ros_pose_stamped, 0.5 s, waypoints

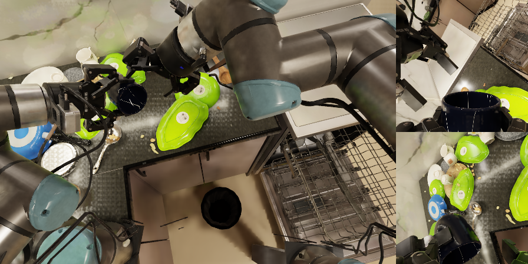R 365 160 368, 1 67 -74, 0 -74 -67, 87. L 350 208 339, 53 -61 -59, -61 21 -76, 76. Camera 77 -10 771, 41 10 -91, 11 -99 -6
right_pose: {position: {x: 0.3651, y: 0.1601, z: 0.3683}, orientation: {x: -0.932, y: 0.004, z: -0.005, w: 0.361}}
right_gripper: {position: 0.0872}
left_pose: {position: {x: 0.3499, y: 0.2084, z: 0.3390}, orientation: {x: -0.445, y: 0.773, z: -0.444, w: 0.087}}
left_gripper: {position: 0.0759}

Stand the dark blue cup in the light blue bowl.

right_pose: {position: {x: 0.3669, y: 0.1623, z: 0.3503}, orientation: {x: -0.916, y: -0.119, z: -0.127, w: 0.360}}
left_pose: {position: {x: 0.3499, y: 0.2085, z: 0.3371}, orientation: {x: -0.751, y: 0.481, z: -0.434, w: -0.128}}
left_gripper: {position: 0.0356}
